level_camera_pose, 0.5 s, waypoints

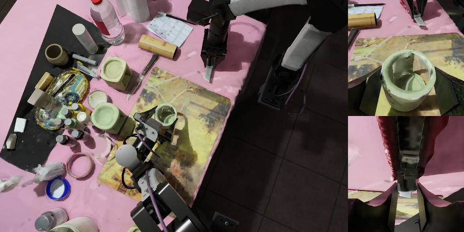R 133 759 368, 1 99 -13, 98 -3 -19, 29. L -28 718 166, 52 2 85, 85 -1 -52, 76. Camera 787, 0 98 22, 100 0 0
R533690342501599487598497481029 L493679291552502585585499448076

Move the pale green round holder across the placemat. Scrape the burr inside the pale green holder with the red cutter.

R522667333453588500583545533000 L493679291553502585585499447035
